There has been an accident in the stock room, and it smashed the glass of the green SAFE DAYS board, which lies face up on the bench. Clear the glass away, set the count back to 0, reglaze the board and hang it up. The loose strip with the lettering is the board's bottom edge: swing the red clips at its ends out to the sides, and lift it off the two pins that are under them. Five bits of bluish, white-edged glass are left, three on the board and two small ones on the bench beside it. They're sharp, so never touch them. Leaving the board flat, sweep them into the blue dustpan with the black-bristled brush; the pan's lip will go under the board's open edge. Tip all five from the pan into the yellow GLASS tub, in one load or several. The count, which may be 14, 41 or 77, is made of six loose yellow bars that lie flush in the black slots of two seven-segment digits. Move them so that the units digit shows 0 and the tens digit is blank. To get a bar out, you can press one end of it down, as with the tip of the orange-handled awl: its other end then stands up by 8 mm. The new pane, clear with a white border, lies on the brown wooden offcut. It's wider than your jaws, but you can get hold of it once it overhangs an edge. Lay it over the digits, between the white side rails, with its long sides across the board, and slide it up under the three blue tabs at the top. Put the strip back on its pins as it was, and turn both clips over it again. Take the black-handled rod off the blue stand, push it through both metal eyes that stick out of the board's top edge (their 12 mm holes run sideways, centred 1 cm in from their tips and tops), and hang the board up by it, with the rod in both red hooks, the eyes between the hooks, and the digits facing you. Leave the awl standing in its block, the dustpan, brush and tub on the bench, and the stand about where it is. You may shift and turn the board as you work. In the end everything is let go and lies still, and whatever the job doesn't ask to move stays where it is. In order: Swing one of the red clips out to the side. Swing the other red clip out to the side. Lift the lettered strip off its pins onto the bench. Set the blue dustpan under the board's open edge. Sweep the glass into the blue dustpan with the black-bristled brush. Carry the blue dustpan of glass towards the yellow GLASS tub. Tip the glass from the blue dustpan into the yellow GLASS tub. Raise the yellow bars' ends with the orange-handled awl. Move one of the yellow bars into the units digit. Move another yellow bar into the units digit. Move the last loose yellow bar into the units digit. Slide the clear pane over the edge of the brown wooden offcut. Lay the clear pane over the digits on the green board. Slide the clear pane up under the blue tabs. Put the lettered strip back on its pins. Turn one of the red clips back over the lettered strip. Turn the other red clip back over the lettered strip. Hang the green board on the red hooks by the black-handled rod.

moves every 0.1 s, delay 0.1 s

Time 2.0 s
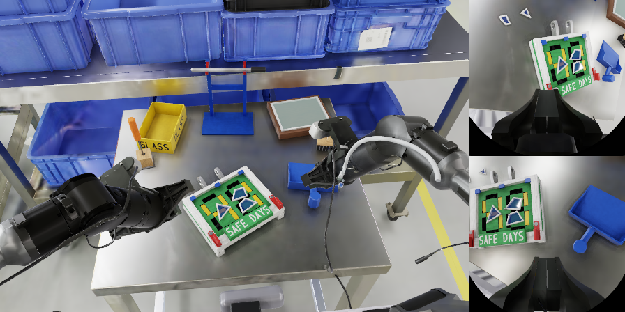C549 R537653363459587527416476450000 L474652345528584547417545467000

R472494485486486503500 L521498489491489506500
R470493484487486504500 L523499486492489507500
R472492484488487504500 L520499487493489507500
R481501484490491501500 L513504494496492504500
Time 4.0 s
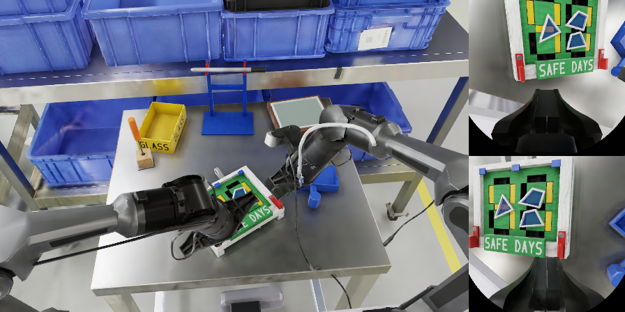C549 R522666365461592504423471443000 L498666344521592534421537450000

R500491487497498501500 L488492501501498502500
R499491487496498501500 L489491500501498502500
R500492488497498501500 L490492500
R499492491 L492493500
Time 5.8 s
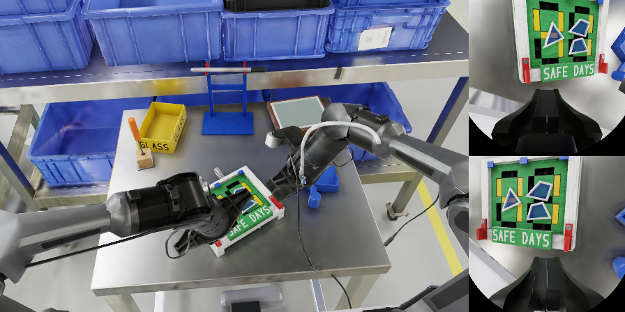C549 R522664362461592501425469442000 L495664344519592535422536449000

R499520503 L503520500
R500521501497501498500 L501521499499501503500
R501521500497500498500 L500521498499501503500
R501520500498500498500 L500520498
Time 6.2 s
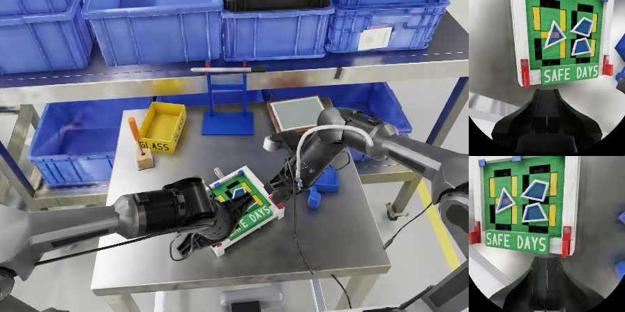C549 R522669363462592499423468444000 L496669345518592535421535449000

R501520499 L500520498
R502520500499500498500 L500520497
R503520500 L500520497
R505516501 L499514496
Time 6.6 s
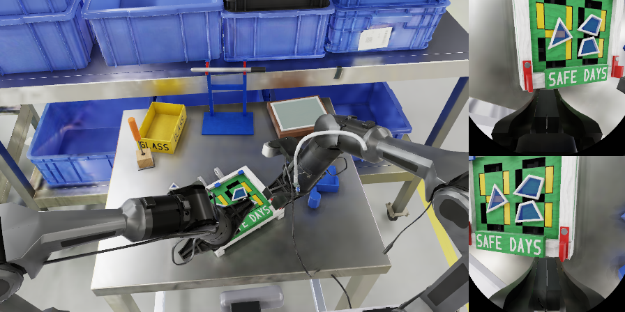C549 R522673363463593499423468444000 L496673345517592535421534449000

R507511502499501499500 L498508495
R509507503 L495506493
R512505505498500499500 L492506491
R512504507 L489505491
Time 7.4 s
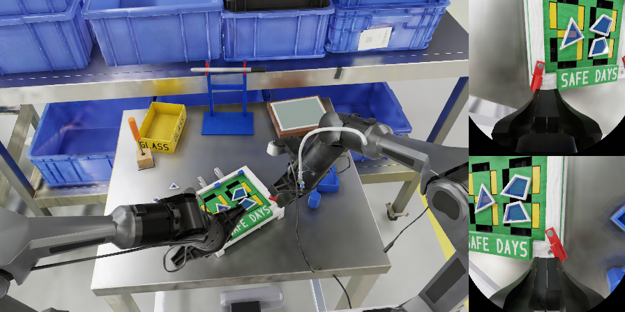C549 R525674366463593497424468444000 L492674343518592535421535449000

R505502512 L487507500
R504502509 L489507500
R503503508 L490507500
R501503507501500499500 L491506501499500502500
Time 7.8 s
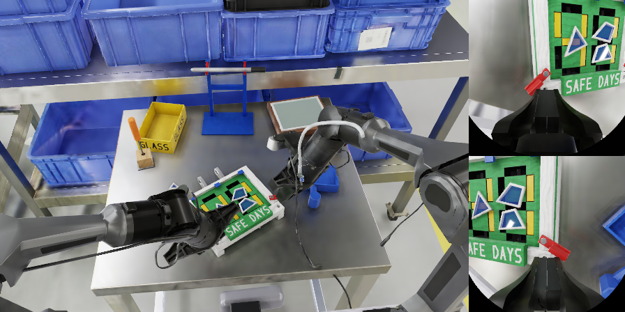C549 R525674369463593497424467445000 L489674344518592535421535450000

R500504507 L490506502
R500504507 L491506502
R500503506 L492506501
R501503505 L495506499
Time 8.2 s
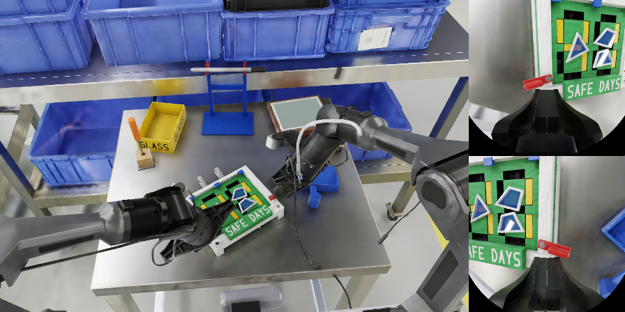C549 R524675370463593496423467445000 L487674346517592535421535449000

R501502504 L496506497
R502502504 L497506497
R502503503 L497506497
R502502503 L497506497
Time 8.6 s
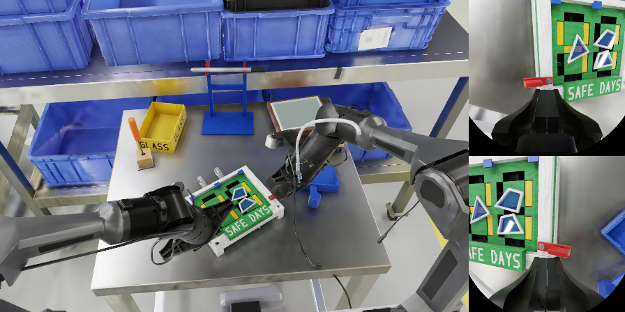C549 R524675370463593497423467445000 L487674346517592535421534449000

R502502503 L498505497
R501502502 L499503498
hold
hold
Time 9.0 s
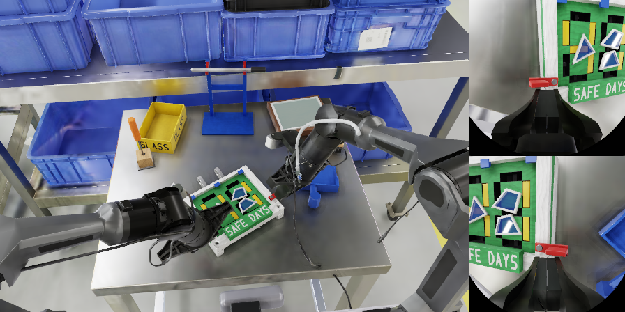C549 R524675371463593497423468444000 L486676345516593534420533449000

hold
hold
L500490500
L499480501
L509479499501500501500
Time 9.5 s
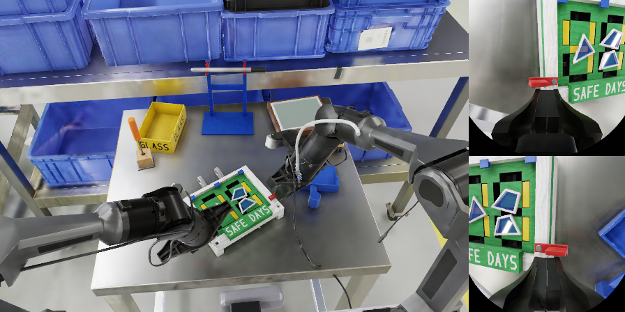C549 R524675371463593497423468444000 L486674345517593534421533449000

L520481498501501502500
L518489497
L517496498
L516500498
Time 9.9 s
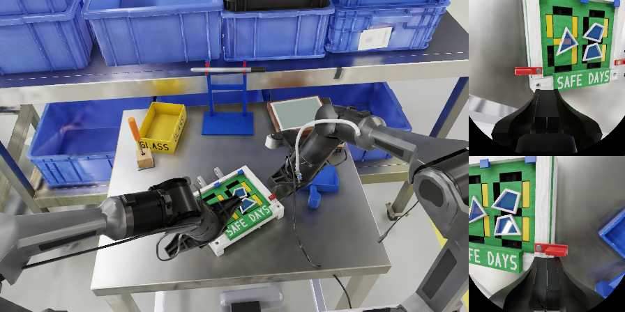C549 R524675371463593497423468444000 L491670345517592534420533450000

L516500499
L510503500
L504506501
L502507502502500500500
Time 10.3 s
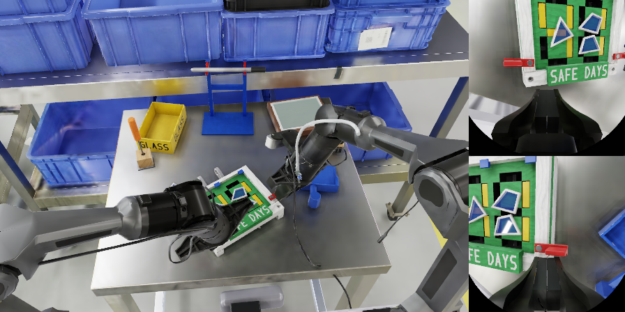C549 R524675371463593497423468444000 L495671344516593534420532450000

L502506501
L501508501
L500509501500501501500
L500510501
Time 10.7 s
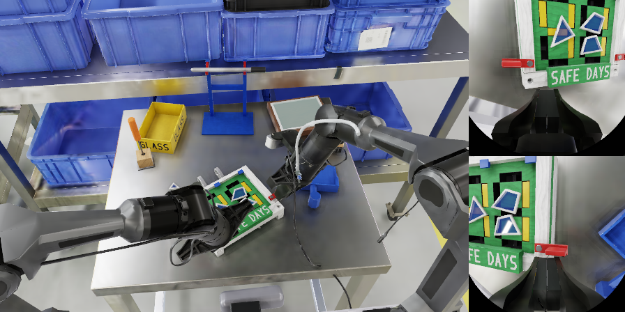C549 R524675371463593497423468444000 L495673344517592534420534450000

L500509501500500501500
L500506501
L499503501
L499501501
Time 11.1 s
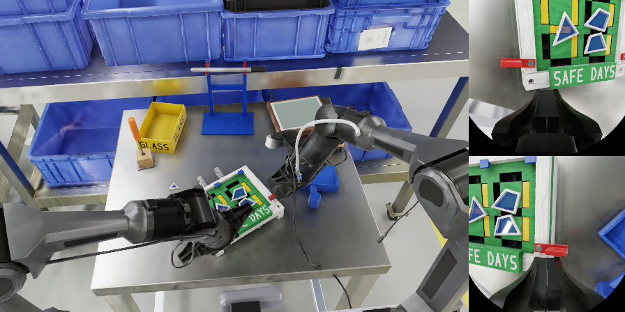C549 R524675371463593497423468444000 L496675344517593534420533450000

L499501501
L499501501
L499501501
hold
hold
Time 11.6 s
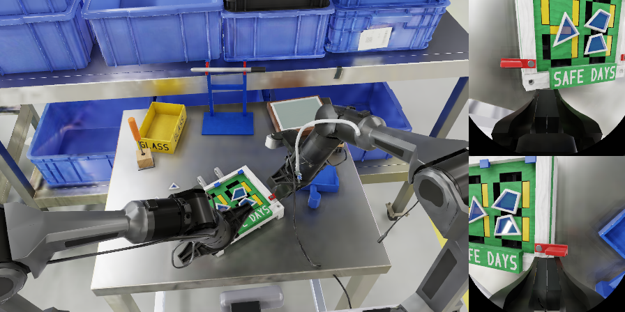C549 R524675371463593497423468444000 L495675344517593534420533449000

hold
hold
L499499499
L498498498501500499500
L494498496
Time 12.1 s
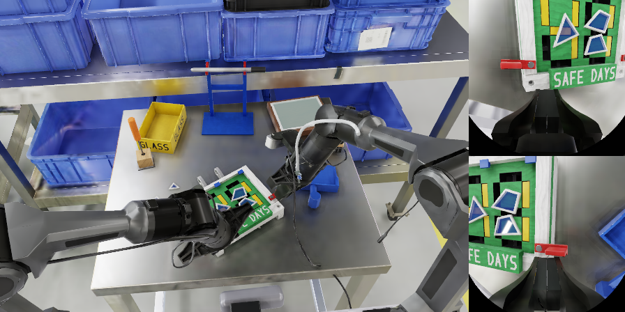C549 R524675371463593497423468444000 L495675344516593534420533449000

L492498494
L491497496
L490497498
L489497501500500498500
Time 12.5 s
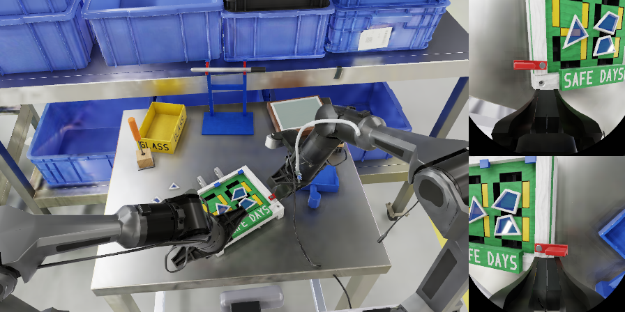C549 R524675371463593497423468444000 L492676342516593534420533449000

L489498503
L491498504
L493498503
L495498503
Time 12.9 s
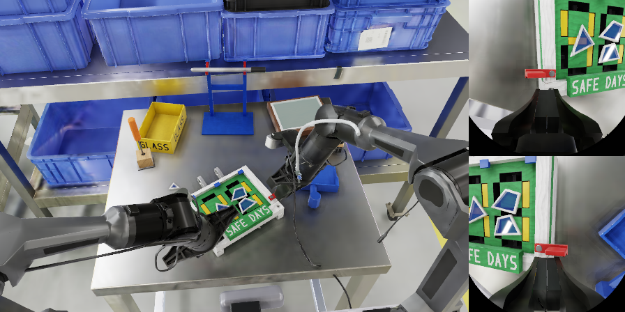C549 R524675371463593497423468444000 L487676344516592535420533449000

L496498504
L496498505500500499500
L496498505
L498498503
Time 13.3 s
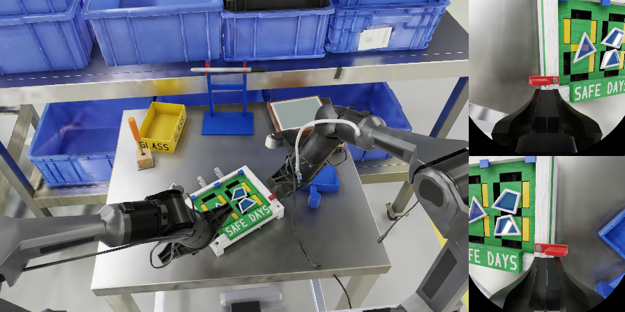C549 R524675371463593497423468444000 L486676345515592535420532449000

L500498501
L501498500
L501498501
L501498501
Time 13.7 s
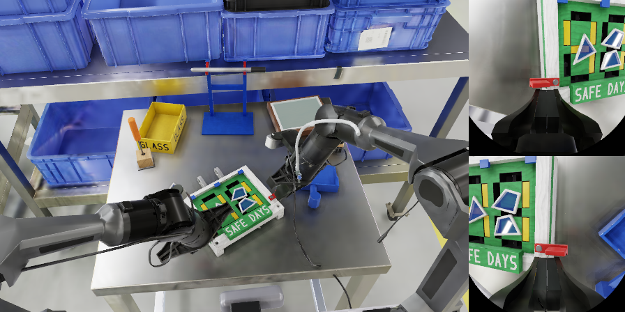C549 R524675371463593497423468444000 L485676345515592535420532450000

L501498500
hold
hold
hold
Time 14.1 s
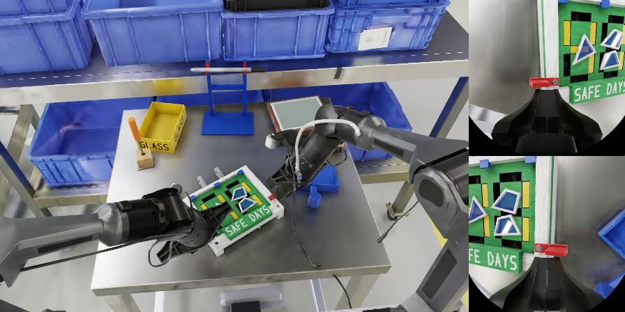C549 R524675371463593497423468444000 L485676345516592535420533449000

hold
hold
L501491500500501501500
L501482499
L510481498
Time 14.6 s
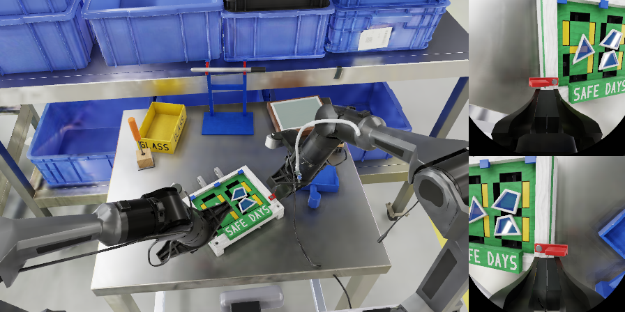C549 R524675371463593497423468444000 L485674345516592535420533450000

L519484497500500502500
L525491496
L524498495
L518501497
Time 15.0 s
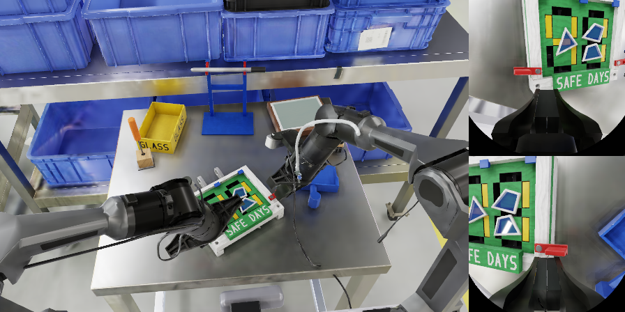C549 R524675371463593497423468444000 L492670345517592534420533450000

L510505499
L504508500
L502509500501501501500
L502508500
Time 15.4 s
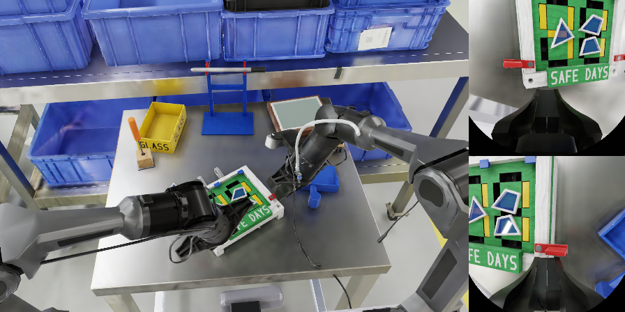C549 R524675371463593497423468444000 L495671344516593534420532449000

L501509500
L500510500500500501500
L500511500
L500509500500499500500
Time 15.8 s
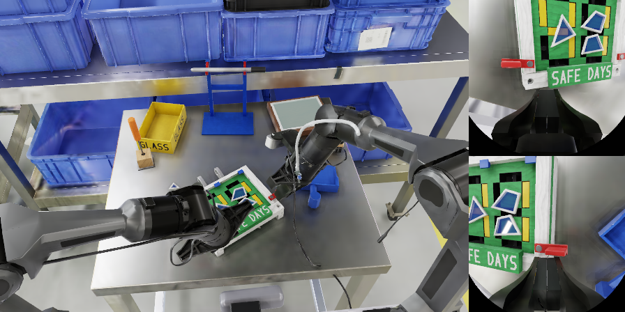C549 R524675371463593497423468444000 L495674344517593534420533450000

L499506501
L499503501
L499502501
L499502501
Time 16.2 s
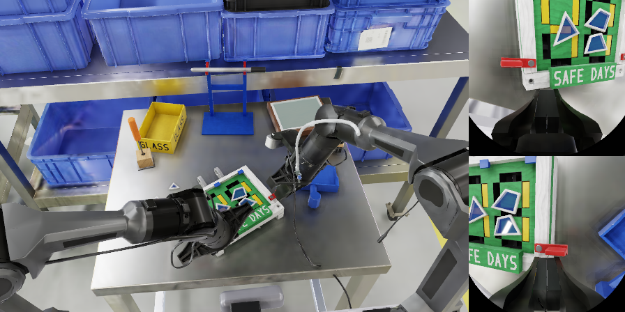C549 R524675371463593497423468444000 L495675344518593534421534449000

L499502501
L499502501
hold
hold
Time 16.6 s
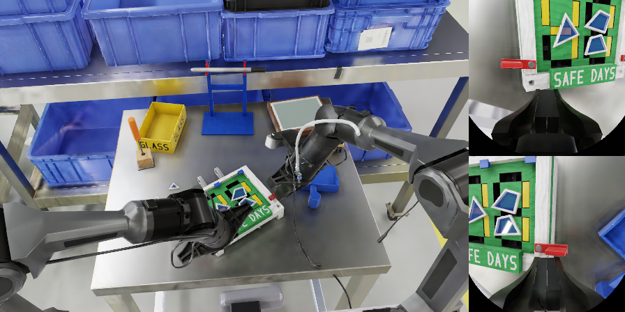C549 R524675371463593497423468444000 L495675344517592534421533449000

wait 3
L499498498
L498497497501501500500
L495497495
L492497494
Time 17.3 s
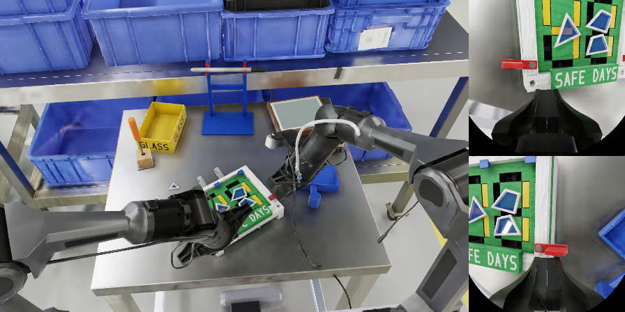C549 R524675371463593497423468444000 L495676344516593534420533450000

L489497496500499499500
L488497499
L488498501
L488498502
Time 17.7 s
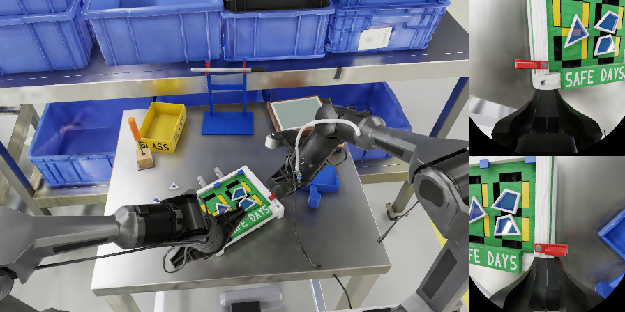C549 R524675371463593497423468444000 L491676343516593534420533449000

L489498503
L491498504
L494498503
L495498504
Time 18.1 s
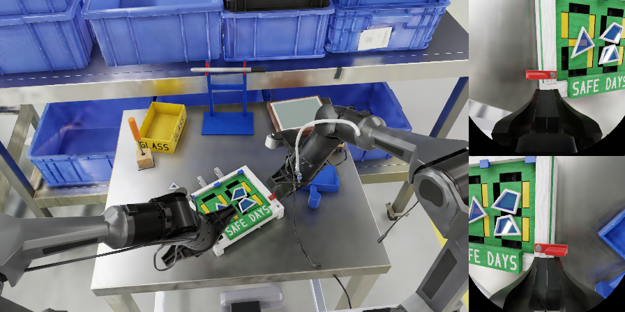C549 R524675371463593497423468444000 L487676344516592535420533449000

L495498504
L495499505499500500500
L497499503
L499498501
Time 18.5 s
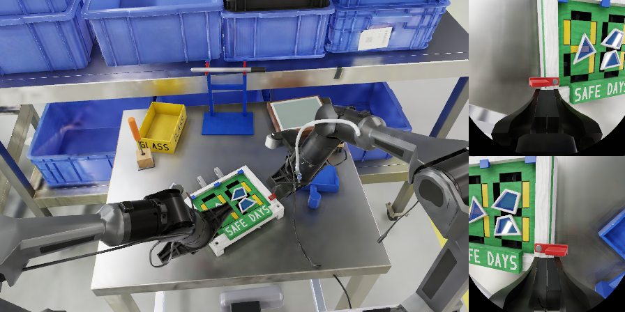C549 R524675371463593497423468444000 L485676345515592535420532450000

L501498500
L501498500
L501498500
L501498500
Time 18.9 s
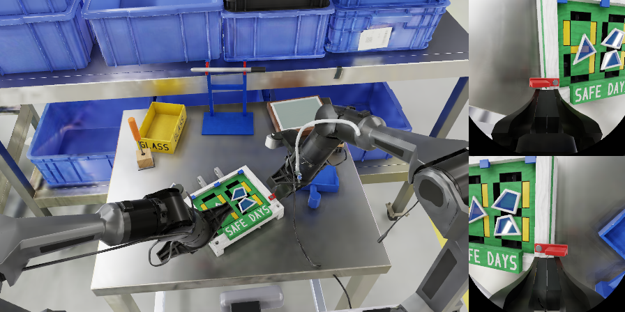C549 R524675371463593497423468444000 L485676345515593535419532450000

L501498500
L501498500
L501498501
L500498501
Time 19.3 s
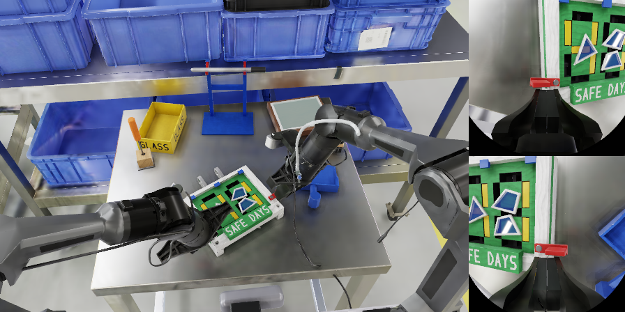C549 R524675371463593497423468444000 L485676345516593534420532449000

hold
hold
hold
R503488497 L509493499
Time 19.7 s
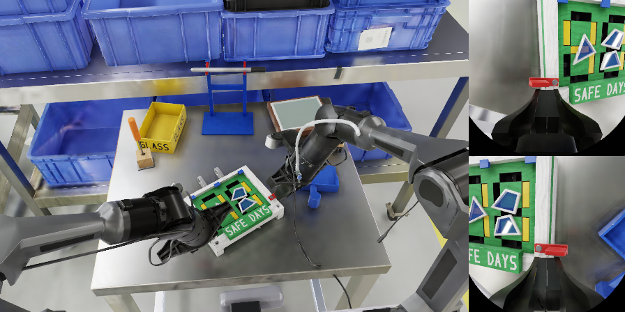C549 R524675371463593497423468444000 L485676345516593534420532449000

R507476494501501501500 L519487498500501501500
R504473490502496501540 L527480497
R499475488503491501540 L529479497
R496484489505485500532 L516484501503506502540
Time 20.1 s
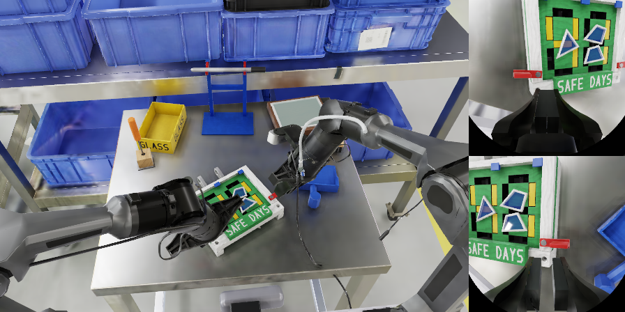C549 R525669370462593499425469442031 L493669346516592535419533451000

R494489490507479500512 L502489504505511503540
R493493490508476500500 L491496506507517504540
R492495491508476500500 L486497509509521504524
R491496491508476500500 L483499510509522505510
